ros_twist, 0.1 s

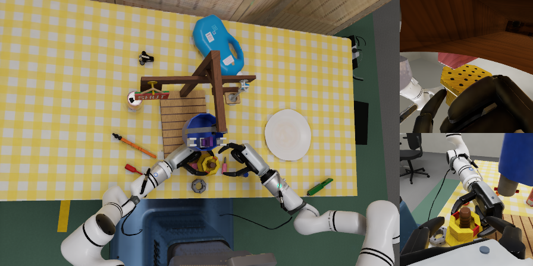R 341 -46 153, -22 93 -31, 97 24 2, 60, tips -6 60 135, -6 138 142, -14 89 85, -32 88 81, -51 93 79. L 335 -10 104, -38 -91 16, 90 -40 -15, 58, tips 13 58 135, 15 135 143, 20 86 84, 37 87 77, 56 94 73. Camera 347 258 1032, 10 -25 -96, -1 -97 25

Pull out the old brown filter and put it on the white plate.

right_twist: {linear: {x: -0.007, y: 0.003, z: -0.008}, angular: {x: 0.00, y: 0.00, z: 0.00}}
right_gripper: {position: 0.067}
right_thumb: {thumb_x: 0.000, thumb_y: 0.000, thumb_z: 0.000}
right_index: {index_x: 0.000, index_y: 0.000, index_z: 0.000}
right_middle: {middle_x: 0.000, middle_y: 0.000, middle_z: 0.000}
right_ring: {ring_x: 0.000, ring_y: 0.000, ring_z: 0.000}
right_little: {little_x: 0.000, little_y: 0.000, little_z: 0.000}
left_twist: {linear: {x: 0.000, y: 0.000, z: 0.000}, angular: {x: 0.00, y: 0.00, z: 0.00}}
left_gripper: {position: 0.012}
left_thumb: {thumb_x: 0.000, thumb_y: 0.000, thumb_z: 0.000}
left_index: {index_x: 0.000, index_y: 0.000, index_z: 0.000}
left_middle: {middle_x: 0.000, middle_y: 0.000, middle_z: 0.000}
left_ring: {ring_x: 0.000, ring_y: 0.000, ring_z: 0.000}
left_little: {little_x: 0.000, little_y: 0.000, little_z: 0.000}
